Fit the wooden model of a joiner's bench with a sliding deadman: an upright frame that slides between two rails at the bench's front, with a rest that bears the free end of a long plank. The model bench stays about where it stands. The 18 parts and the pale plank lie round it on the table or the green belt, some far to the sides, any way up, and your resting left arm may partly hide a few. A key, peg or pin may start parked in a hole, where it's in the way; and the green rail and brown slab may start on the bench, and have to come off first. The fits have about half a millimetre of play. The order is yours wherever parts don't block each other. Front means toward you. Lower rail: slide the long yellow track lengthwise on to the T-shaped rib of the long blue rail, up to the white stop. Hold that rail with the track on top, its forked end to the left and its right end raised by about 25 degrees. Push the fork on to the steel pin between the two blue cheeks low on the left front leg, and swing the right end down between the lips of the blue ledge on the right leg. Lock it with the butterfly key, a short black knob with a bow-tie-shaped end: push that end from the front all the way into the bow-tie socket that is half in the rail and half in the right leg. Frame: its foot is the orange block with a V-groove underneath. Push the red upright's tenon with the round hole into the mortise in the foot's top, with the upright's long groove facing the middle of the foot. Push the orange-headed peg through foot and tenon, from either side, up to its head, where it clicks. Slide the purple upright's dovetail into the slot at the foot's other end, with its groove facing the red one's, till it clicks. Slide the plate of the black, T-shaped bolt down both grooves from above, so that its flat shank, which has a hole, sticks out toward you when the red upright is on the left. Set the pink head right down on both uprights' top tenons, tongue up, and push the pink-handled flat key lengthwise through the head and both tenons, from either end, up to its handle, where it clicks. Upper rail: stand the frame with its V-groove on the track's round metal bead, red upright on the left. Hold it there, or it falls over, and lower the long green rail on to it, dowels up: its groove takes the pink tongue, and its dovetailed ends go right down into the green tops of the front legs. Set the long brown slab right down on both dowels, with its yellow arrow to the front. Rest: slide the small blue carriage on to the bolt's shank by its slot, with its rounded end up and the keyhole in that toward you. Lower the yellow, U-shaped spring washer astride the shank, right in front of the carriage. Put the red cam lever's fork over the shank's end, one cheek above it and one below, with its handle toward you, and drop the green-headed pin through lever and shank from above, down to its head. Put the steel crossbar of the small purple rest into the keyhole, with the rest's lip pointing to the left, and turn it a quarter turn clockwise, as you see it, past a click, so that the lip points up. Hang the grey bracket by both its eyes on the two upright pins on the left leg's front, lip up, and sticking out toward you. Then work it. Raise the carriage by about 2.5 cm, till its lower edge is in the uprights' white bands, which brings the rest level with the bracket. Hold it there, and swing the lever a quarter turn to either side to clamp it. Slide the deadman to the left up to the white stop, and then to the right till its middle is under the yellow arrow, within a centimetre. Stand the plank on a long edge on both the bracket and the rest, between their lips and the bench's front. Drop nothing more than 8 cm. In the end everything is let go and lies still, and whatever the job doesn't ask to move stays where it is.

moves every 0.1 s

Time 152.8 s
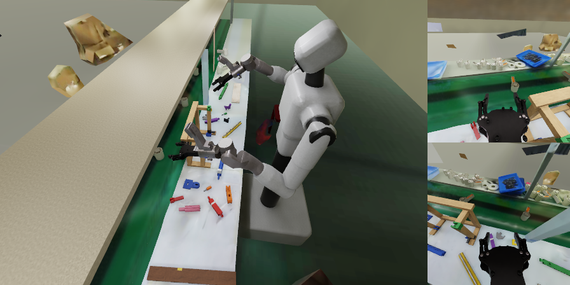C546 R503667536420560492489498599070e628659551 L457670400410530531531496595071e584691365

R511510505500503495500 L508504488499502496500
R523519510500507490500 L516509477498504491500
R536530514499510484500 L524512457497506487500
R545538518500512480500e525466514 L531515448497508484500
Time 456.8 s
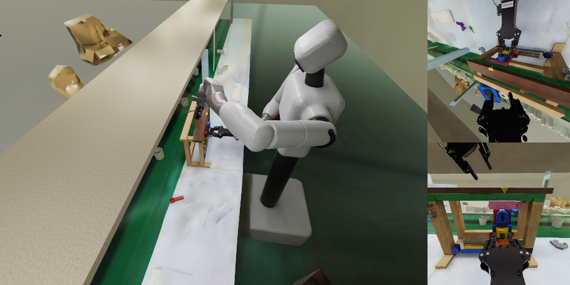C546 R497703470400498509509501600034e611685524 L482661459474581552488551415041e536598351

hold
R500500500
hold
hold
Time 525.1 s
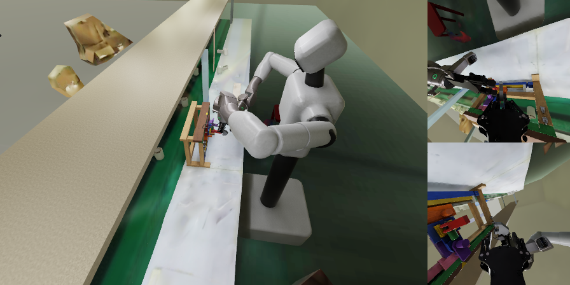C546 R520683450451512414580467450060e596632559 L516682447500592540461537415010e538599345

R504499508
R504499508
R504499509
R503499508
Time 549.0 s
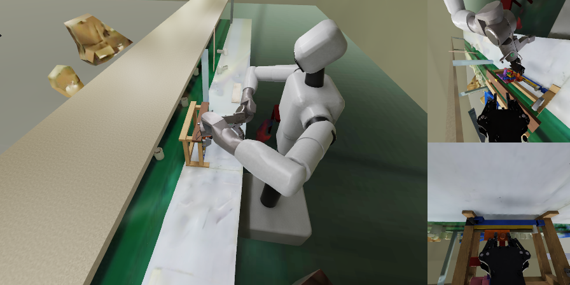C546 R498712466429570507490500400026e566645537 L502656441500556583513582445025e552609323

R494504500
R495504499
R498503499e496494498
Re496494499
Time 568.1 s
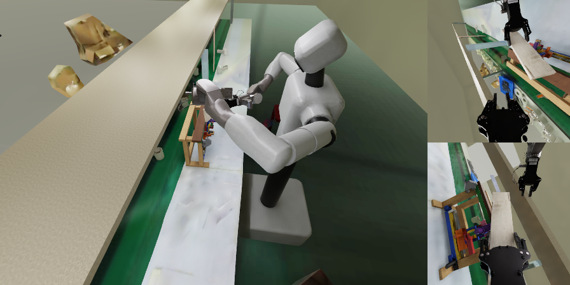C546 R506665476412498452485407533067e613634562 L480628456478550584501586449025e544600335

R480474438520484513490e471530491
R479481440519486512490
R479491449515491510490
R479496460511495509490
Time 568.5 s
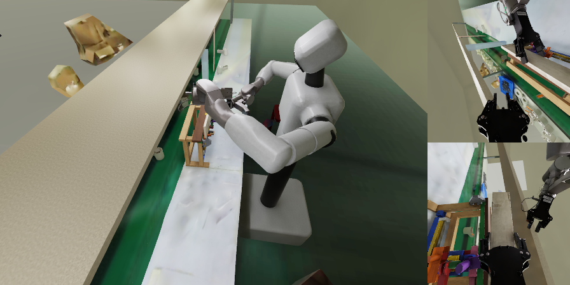C546 R498661454422500438495400505067e600644557 L480628456478550584501586449025e544600335

R485503473507497506490
R490502483504499504490
R495501492502500502490
R498498496
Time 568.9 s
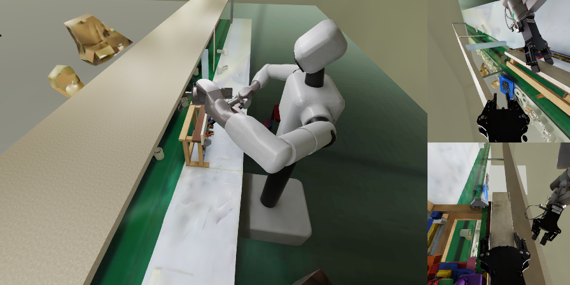C546 R494662448423500436499400500067e593648554 L480628456478550584501586449025e544600335

R499498500
R500498500
R500498500
R500498500
R500498500
R500497500
R500497500
R500498500
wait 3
R500500501
R499502502501501501490
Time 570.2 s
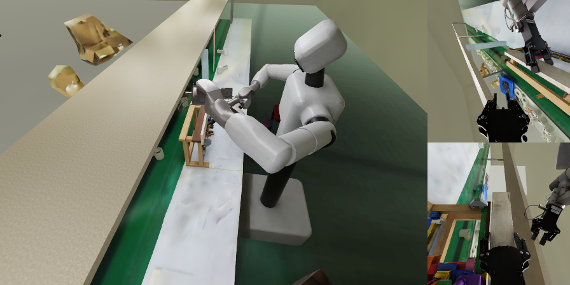C546 R494662448423500436501400500067e593648554 L480628456478550584501586449025e544600335

R499504502
R500506501
R500505500
R500505500
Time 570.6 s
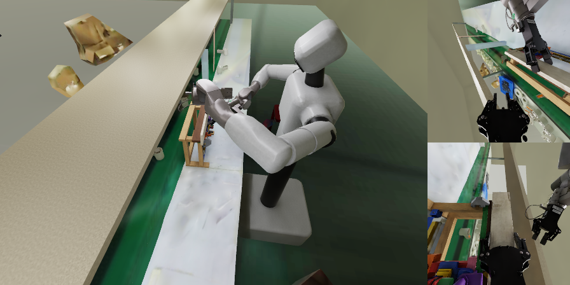C546 R494663449422500437501400499067e593648554 L480628456478550584501586449025e544600335

R500504500
R500505500
R500506499
R500508499
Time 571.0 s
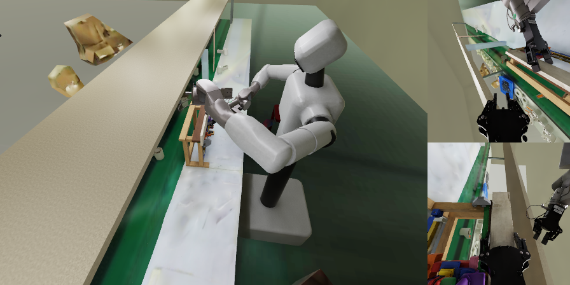C546 R494664449422500437501400499067e593649553 L480628456478550584501586449025e544600335

R500509499
R500509499
R501509499
R501509499
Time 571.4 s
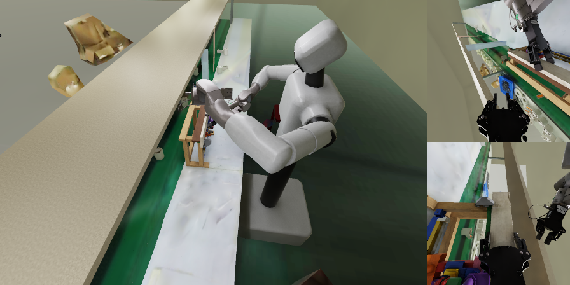C546 R494667449422500437501400499067e593650553 L480628456478550584501586449025e544600335

R501507499
R501506499
R500505499
R500505499
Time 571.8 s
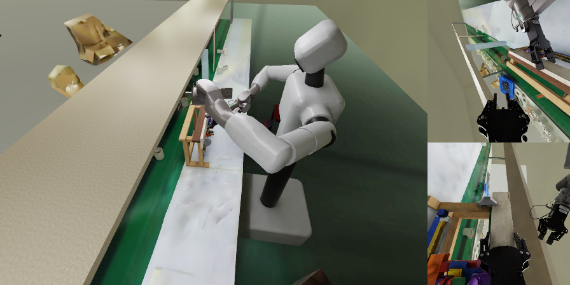C546 R494669449422500437501400499067e593650553 L480628456478550584501586449025e544600335

R501503499
R501502499
hold
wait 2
R500501499499500499514
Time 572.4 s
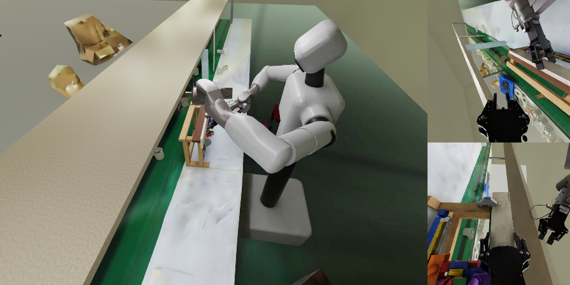C546 R494669449422500437501400499067e593651552 L480628456478550584501586449025e544600335

hold
hold
hold
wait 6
R508500506
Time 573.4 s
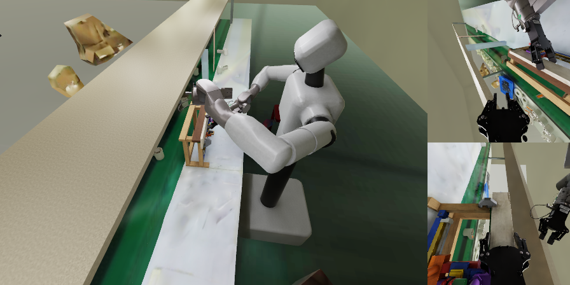C546 R494669449422500437500400500069e593651552 L480628456478550584501586449025e544600335

R515500512
R521500516
R524500516
R528501508
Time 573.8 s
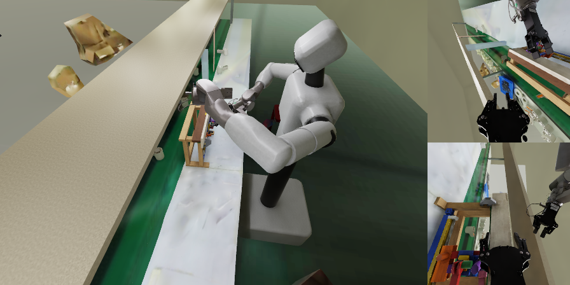C546 R502669454422499437501400500069e601647557 L480628456478550584501586449025e544600335

R530502500
R530502496
R529501497
R523501498
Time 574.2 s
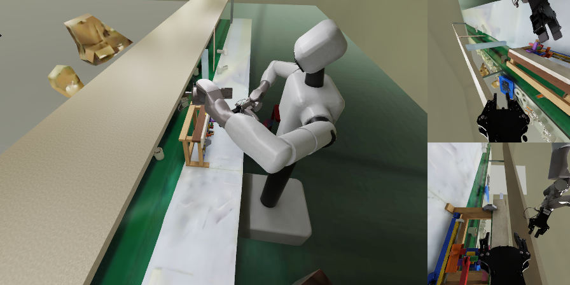C546 R513669453422500437501400500069e606644559 L480628456478550584501586449025e544600335

R517501498
R509501499
R503500500
hold
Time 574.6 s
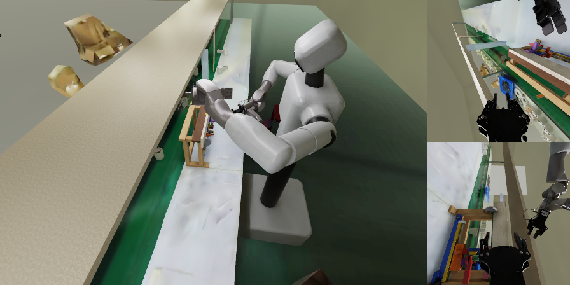C546 R516669452422500437500400500069e607644559 L480628456478550584501586449025e544600335

hold
hold
hold
hold
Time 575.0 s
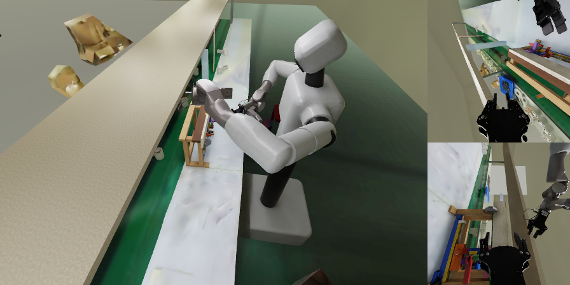C546 R516669453422500437500400500069e608643559 L480628456478550584501586449025e544600335

hold
hold
hold
hold
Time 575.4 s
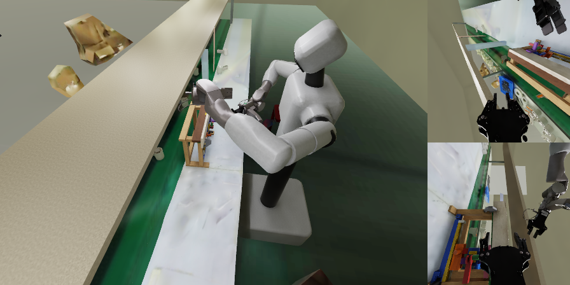C546 R516669453422500437500400500069e608643559 L480628456478550584501586449025e544600335

hold
hold
hold
hold
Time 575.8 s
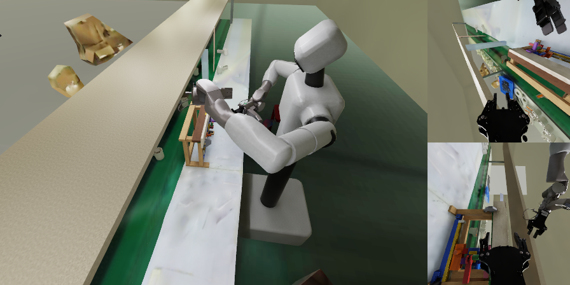C546 R516669453422500437500400500069e608643559 L480628456478550584501586449025e544600335

done
